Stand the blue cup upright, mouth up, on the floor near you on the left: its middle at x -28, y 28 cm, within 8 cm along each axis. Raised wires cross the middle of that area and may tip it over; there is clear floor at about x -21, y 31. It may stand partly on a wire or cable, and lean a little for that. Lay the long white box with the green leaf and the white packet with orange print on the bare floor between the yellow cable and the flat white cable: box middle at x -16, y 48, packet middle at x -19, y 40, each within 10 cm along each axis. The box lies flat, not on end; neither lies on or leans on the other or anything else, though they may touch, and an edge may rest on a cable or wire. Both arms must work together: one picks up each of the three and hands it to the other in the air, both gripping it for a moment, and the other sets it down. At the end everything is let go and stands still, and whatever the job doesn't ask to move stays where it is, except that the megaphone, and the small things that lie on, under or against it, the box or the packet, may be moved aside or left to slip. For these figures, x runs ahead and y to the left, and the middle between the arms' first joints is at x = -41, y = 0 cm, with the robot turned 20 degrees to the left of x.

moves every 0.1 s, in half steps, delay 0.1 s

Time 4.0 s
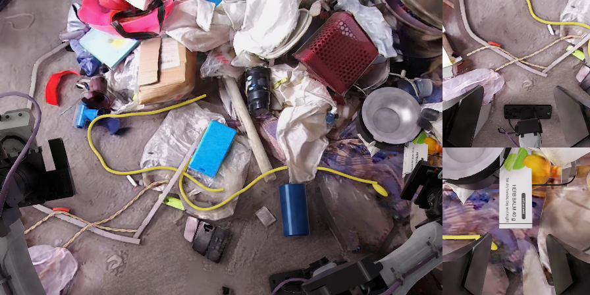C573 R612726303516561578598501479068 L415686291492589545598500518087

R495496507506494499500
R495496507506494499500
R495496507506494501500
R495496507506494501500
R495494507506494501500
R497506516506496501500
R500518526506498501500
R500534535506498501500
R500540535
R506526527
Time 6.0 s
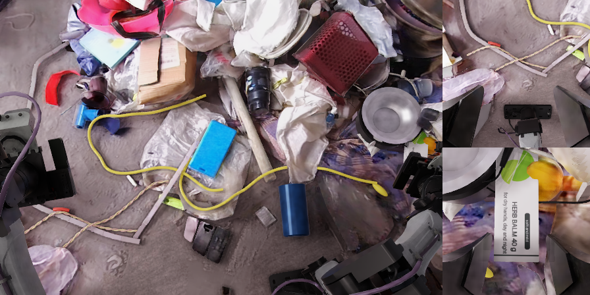C573 R613737312516559579598501480068 L415686291492589545598500518087

R499504506
R499504506
R497504506500500500460
R497504506500500500460
R497504504500500500475
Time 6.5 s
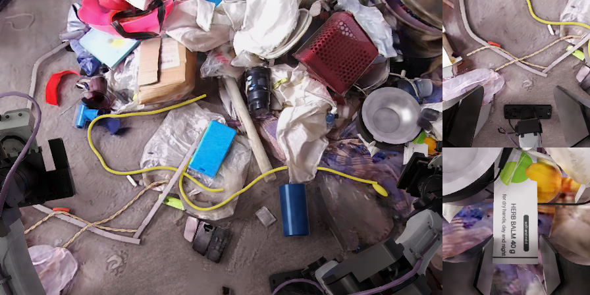C573 R613737312516559579598501479049 L415686291492589545598500518087

R497504504500500500482
R499504504500500500482
R497504504500500500482
R499504504
R499504504
R499504504
R499504504
R499504504
R499504504
R499504504
R498504502
hold
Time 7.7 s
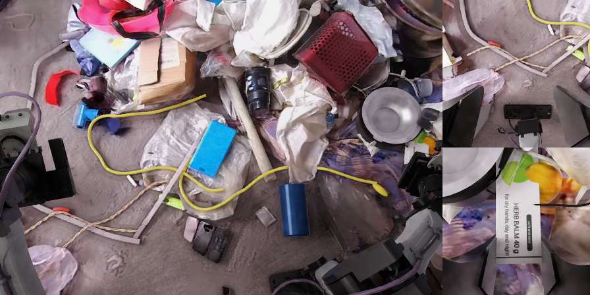C573 R613737313516559579598500479046 L415686291492589545598500518087

hold
R492500476
R486498453
R478494425
R468490403
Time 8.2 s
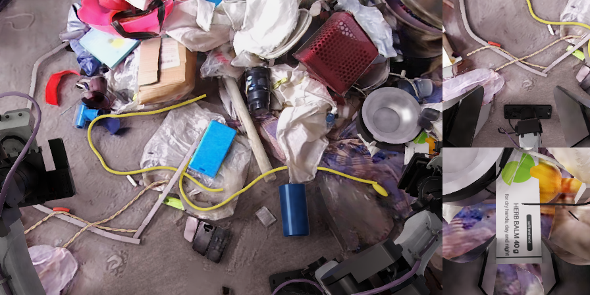C573 R613737311517557580598499479046 L415686291492589545598500518087

R468490415497498506490
R467470430495498507490
R467448440495498507490
R474440451495500505490
R481416468
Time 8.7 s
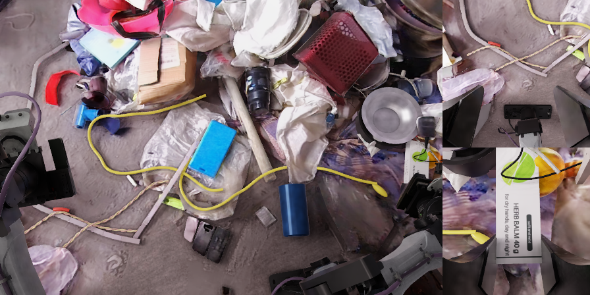C573 R610733299516558580598502479046 L415686291492589545598500518087

R487396482
R491376490
R493392493503498492490
R474402500503494494490
R452412506500492498490
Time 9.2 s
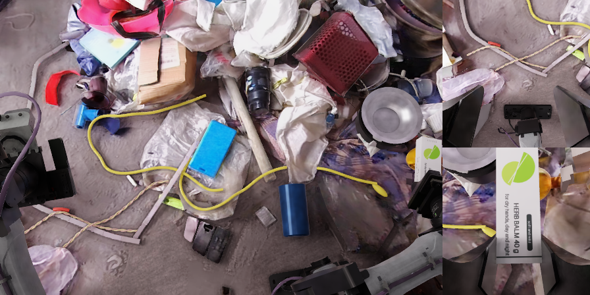C573 R610719298516559579598502479046 L415686291492589545598500518087

R443406513500492498490
R427420522501488496490
R414442526501488496490
R406466527498488498490
R431474515
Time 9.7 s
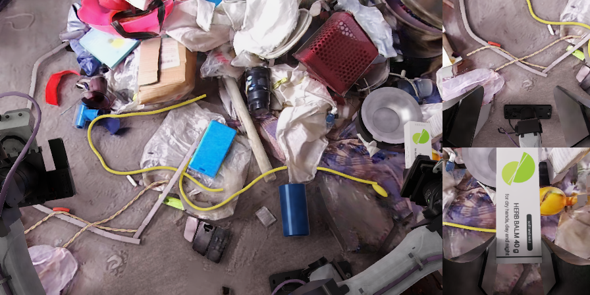C573 R599708304510559580599498488046 L415686291492589545598500518087

R435486513498498500490
R433494515496498499490
R421494525497494495490
R444484519501496494490
R454478519505498493490
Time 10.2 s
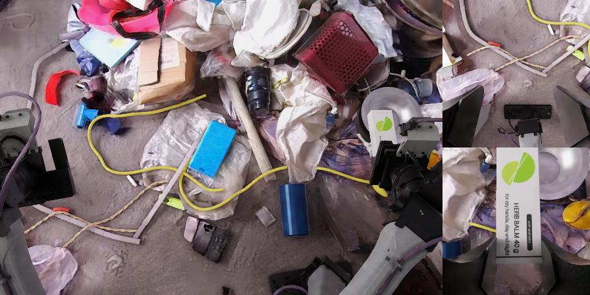C573 R582709311502563578600498499046 L415686291492589545598500518087

R451478524505500493490
R436478534506494491490
R451476524508496491490
R460476524508500491490
R455476527508500491490
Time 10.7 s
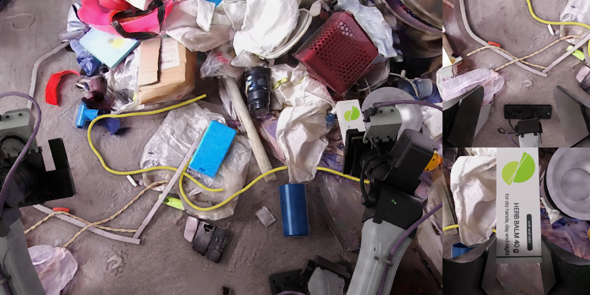C573 R569710317497565576600496507046 L415686291492589545598500518087

R438476534508494491490
R455478529509498493490
R461480528507500493490 L505504507499496496495
R455480529507498493490 L508508515499494494495
R438480534507492493490 L511512522498490489500
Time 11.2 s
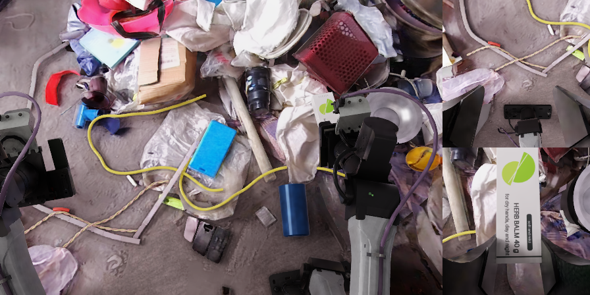C573 R556710322493566575599493515046 L415686291492589545598500518084

R455474529509496495490 L511508520500492490500
R457470527513496494490 L517510529500488486500
R451464526515494494490 L524512538501484484500
R432464529515488494490 L531514548499480480500
R449466526515492496490 L523510542503482482500
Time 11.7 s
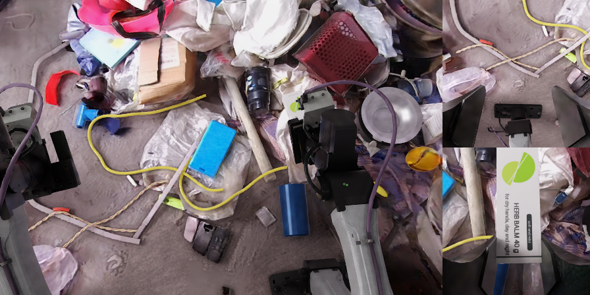C573 R542713324488568572596490526046 L418690295495591540597494525082

R451464524515492496490 L523506542503480482500
R444460521519490497490 L529504545505478481500
R426462520519484497490 L538510553502478476500
R442460519516488499490 L531508546503482480500
R447464515516490499490 L533508546501480480500
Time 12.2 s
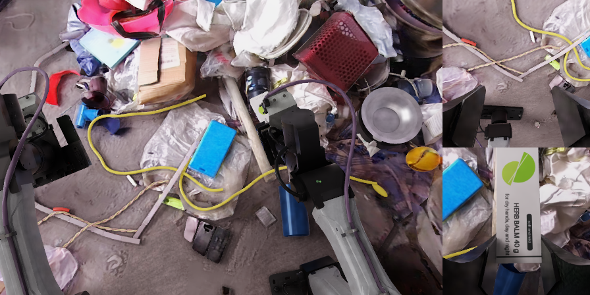C573 R527716325480569570591486539046 L422694302499593536592487536082

R441464512518488499490 L537506547501478480500
R424464508519482497490 L542510552500476476500
R441464510516486499490 L535508542501480480500
R444468505516488499490 L536510540501480480500
R441468502518486501490 L539510543499478480500
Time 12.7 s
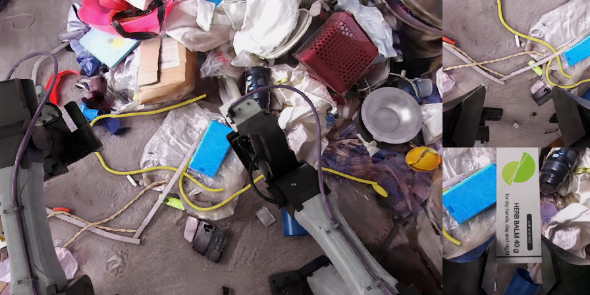C573 R513717323473568568584482551046 L426699308503594533585480548082

R426470496518480499490 L544516550498476477500
R443472501516484501490 L535512542497480479500
R446478497514484500490 L538512541497480479500
R442480492516484499490 L540510541497478479500
R428484484517478497490 L547514546497476479500
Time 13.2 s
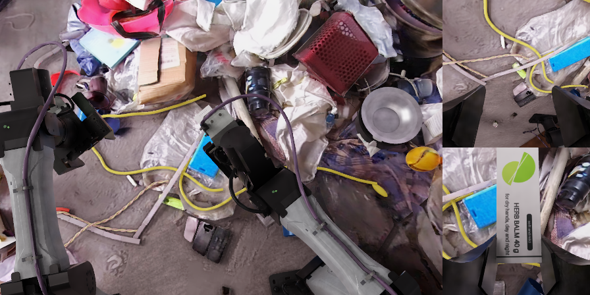C573 R500718319465566566576479561046 L432703315508595530577475559082

R443484488514482498490 L540512539497480481500
R449488491514482498490 L547516536495478481500
R445488491515482496490 L553518537495476481500
R433492487515478496490 L560522540493476481500
R449490491513482496490 L549516533495480483500
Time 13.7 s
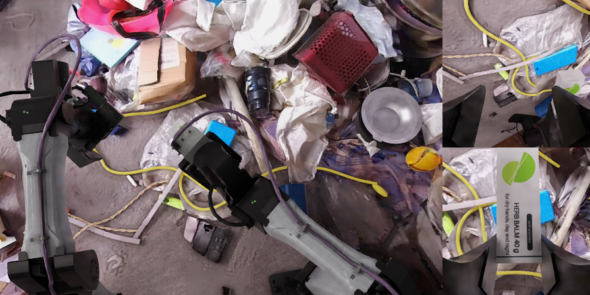C573 R486720313456565562565475572046 L439708320511596526566473570082

R463480502514488500490 L549512524496484485500
R470472507514492502490 L550506516500486488500
R469472505514492502490 L555506511500490490500
R471474505512492502490 L554510505498492489500
R478468511512494502490 L538506500497492491500
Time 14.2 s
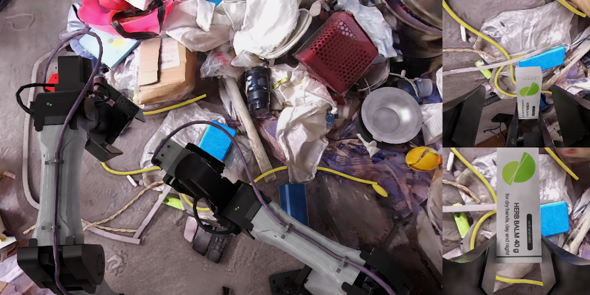C573 R479723309452566558557473578046 L447711324514596525560472575082

R487464516512498504490 L531504499497494493500
R491460519513500504490 L527502496499496494500
R491458519513500506490 L527502494
R491458519513500506490 L528502492
R493460519511500506490 L528496492
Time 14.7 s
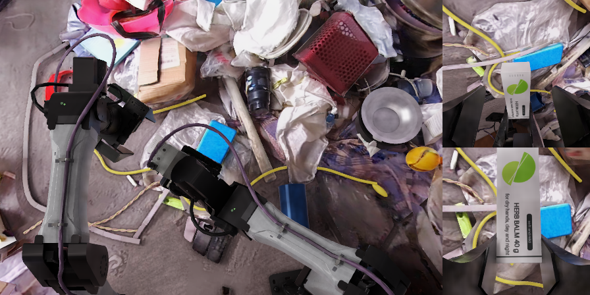C573 R478724308452566558555472579046 L452713325515596524558472577082

R493460517511500506490 L528492492
R493460517511500506490 L519490493
R493460517511500506490 L513488494
R493460517511500506490 L507488493
R493460517511500506490 L507488493
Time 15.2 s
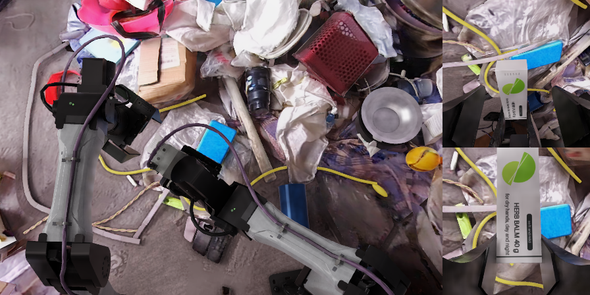C573 R477724308452566558555471578046 L455714325516596524557472577082

R493462517509500506490 L506488491
R494468513507500505490 L506486491
R498478510505502505490 L506486491
R503488505 L508486491
R503490505 L506486491
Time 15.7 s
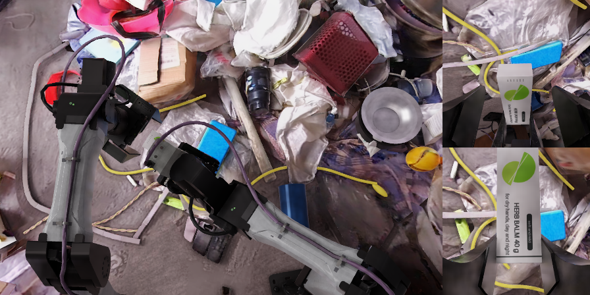C573 R476720310450563560555470578046 L455715325516596524557472577082

R503490505 L506486491
R503490505 L506486491
R503490505 L506486491
R503490505 L506486491
R504490503 L505486493
R504492503 L505486495
R502492502 L505488495
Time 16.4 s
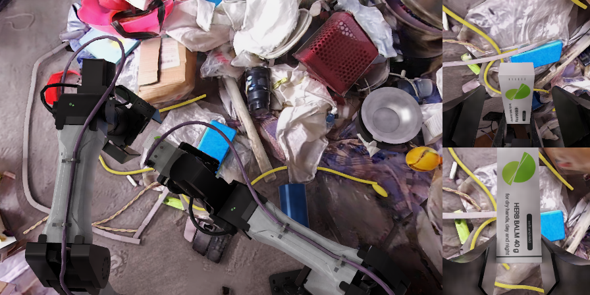C573 R476720310450563560555469578046 L455714324516596524557472577082

R502492502 L505492497
R502492502 L505494497
R504492503 L505494497
R504492503 L503494496
R502492500 L503494496
R500492500 L503494496
R502492500 L503494496
R502492500 L503494496
R502492500 L503494496
R502492500 L503494496
R502492500 L503496496
R502492500 L503500496
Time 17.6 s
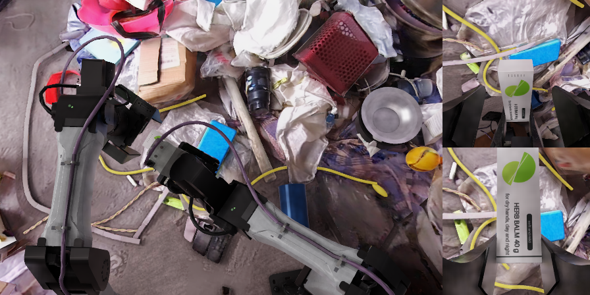C573 R476720310450563560555469578046 L455713324516595525557470577082

R502492502 L503500496
R502492500 L503500496
R500492500
R500492500
R500492500
R500492500
R500492500
R500494500
R500494500
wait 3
L506516503
L512532504
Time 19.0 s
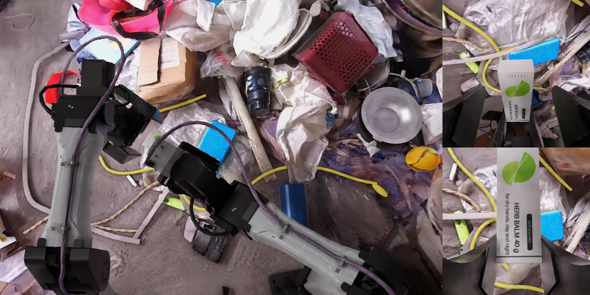C573 R476719310450562560555469577046 L456713324517595525557470577082

L511528506
L512526514
L511520518508498501500
L511524516506498501500
L510520516506498501500
